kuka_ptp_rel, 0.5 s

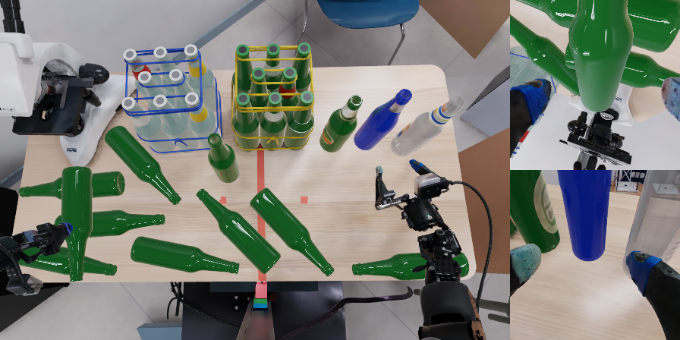R joints 6 39 -14 40 26 30 32, 348 -320 119, 93 23 -28, 24 -97 0, 77. L joints -6 -86 47 52 70 40 -35, 209 454 157, 42 -23 -88, -13 94 -31, 91. Camera 155 -4 873, 25 2 -97, -1 -100 -2

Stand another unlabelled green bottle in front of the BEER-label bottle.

R: PTP_REL {A1 0.18, A2 0.24, A3 -0.91, A4 0.00, A5 1.00, A6 -0.26, A7 0.32}
R: GRIP(77.4)
L: PTP_REL {A1 -1.41, A2 1.49, A3 -0.53, A4 -1.58, A5 1.35, A6 0.38, A7 -1.34}
L: GRIP(92.6)
